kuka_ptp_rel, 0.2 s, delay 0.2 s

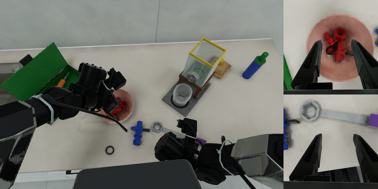R joints 56 102 -38 -2 -38 65, 247 -137 77, 58 -2 -81, -27 -95 -16, 41. L joints -33 115 -83 14 -3 29, 407 64 142, 43 -42 -80, -83 -53 -17, 42. Camera 98 -2 722, 47 -4 -88, -9 -100 0

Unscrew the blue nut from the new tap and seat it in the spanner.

R: PTP_REL {A1 5.38, A2 12.21, A3 -15.13, A4 12.96, A5 -8.84, A6 8.30}
R: GRIP(42.4)
L: PTP_REL {A1 -0.85, A2 -3.39, A3 8.70, A4 -12.40, A5 -0.18, A6 11.71}
L: GRIP(37.5)
